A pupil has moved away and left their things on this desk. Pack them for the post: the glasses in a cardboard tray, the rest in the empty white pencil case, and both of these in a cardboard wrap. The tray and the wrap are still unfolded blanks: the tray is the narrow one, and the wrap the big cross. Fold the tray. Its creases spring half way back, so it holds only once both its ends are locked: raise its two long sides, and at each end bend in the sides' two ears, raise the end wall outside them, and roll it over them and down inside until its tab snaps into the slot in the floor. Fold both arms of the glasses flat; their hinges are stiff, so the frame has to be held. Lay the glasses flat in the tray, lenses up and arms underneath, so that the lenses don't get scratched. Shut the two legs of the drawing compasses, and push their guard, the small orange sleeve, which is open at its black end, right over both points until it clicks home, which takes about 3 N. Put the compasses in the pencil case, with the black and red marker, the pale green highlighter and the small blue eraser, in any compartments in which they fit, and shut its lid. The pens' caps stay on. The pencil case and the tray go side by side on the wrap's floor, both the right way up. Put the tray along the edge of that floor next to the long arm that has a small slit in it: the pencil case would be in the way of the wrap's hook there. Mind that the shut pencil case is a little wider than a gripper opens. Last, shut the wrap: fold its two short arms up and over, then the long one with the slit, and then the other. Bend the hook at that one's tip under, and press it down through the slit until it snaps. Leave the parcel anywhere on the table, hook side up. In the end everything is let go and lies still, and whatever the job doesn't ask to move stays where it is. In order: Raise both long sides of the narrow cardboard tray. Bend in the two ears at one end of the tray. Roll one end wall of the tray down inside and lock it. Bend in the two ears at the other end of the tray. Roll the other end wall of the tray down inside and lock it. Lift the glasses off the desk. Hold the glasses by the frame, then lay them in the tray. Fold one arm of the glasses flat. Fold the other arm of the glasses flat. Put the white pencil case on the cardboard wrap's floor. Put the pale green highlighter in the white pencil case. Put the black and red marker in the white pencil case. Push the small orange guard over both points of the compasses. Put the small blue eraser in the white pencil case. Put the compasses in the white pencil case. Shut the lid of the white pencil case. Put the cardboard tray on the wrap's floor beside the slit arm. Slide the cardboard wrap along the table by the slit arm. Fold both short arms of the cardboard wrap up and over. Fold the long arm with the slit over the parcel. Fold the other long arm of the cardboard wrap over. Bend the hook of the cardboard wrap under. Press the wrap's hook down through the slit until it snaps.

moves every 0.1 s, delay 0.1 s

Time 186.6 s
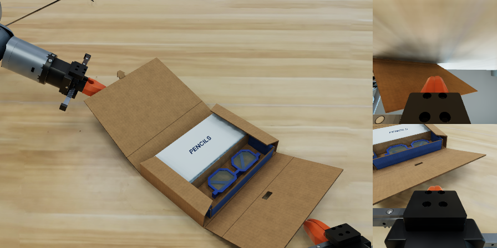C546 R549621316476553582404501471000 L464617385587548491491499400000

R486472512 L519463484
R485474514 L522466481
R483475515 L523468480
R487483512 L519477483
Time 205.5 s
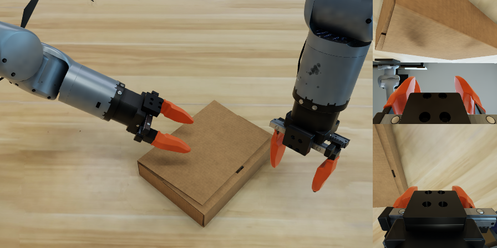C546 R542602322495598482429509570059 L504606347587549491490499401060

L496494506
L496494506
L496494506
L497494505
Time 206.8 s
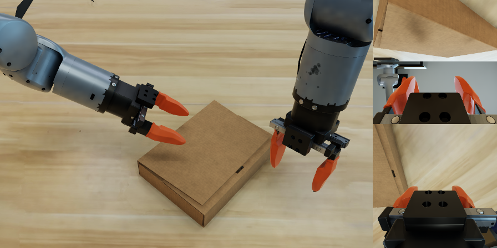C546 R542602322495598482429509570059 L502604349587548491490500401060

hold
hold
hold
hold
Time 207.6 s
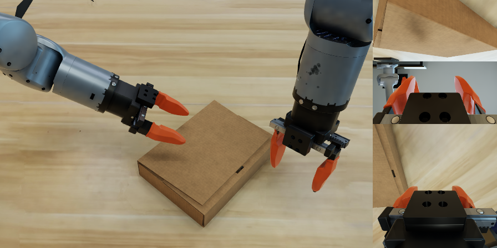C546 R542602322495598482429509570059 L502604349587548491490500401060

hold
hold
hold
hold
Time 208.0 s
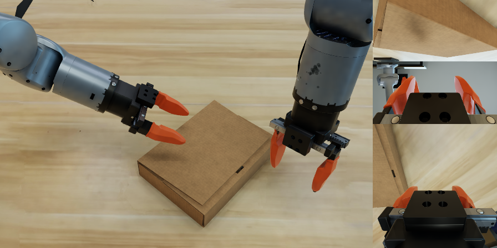C546 R542602322495598482429509570059 L502604349587548491490500401060

done
